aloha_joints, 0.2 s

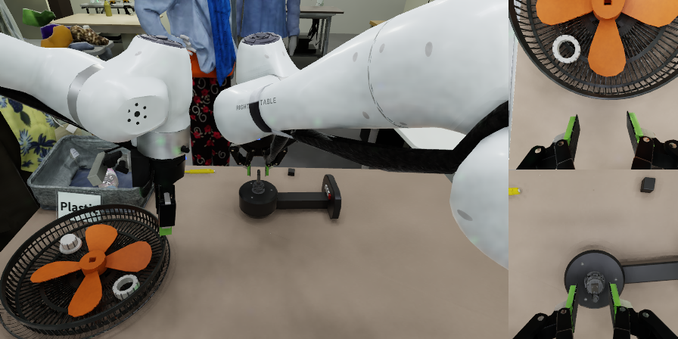R joints 66 29 -34 -91 9 128 33, 611 -9 123, 26 -1 -97, -1 -100 1, 40. L joints -36 -8 7 -130 8 118 -142, 412 181 132, -4 14 -99, 95 32 0, 61. Camera -50 3 570, 83 0 -56, 1 -100 2
[-0.623, -0.139, 0.119, -2.270, 0.133, 2.053, -2.480, 0.70, 1.147, 0.513, -0.587, -1.584, 0.164, 2.233, 0.575, 0.46]

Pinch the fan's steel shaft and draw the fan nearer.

[-0.623, -0.139, 0.119, -2.270, 0.133, 2.053, -2.480, 0.70, 1.143, 0.519, -0.583, -1.595, 0.170, 2.252, 0.571, 0.46]
